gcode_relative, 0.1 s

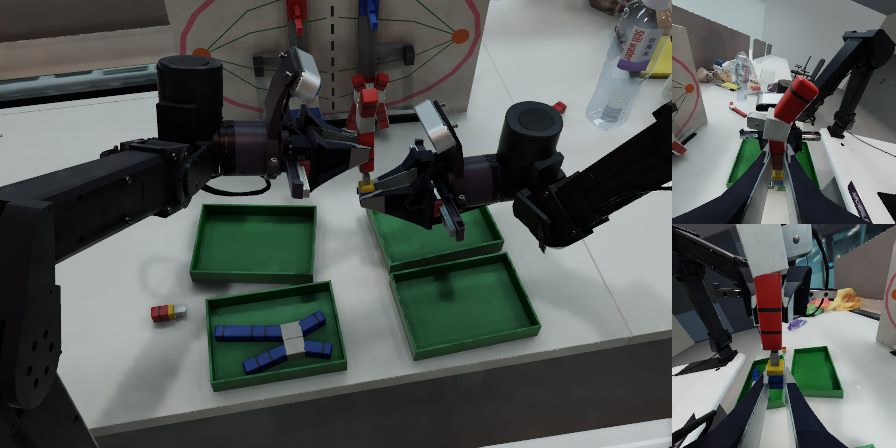R 316 4 148, -3 100 0, 97 3 -25, 15. L 331 16 212, 0 -99 -14, -97 -4 25, 16. Camera -148 109 715, 60 -8 -79, -14 -99 0

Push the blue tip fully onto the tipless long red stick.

T1 G91 G1 X0.8 Y0.3 Z2.0 A0.0 B0.0 C0.0 S0.0
T2 G91 G1 X0.0 Y0.0 Z0.0 A0.0 B0.0 C0.0 S0.0
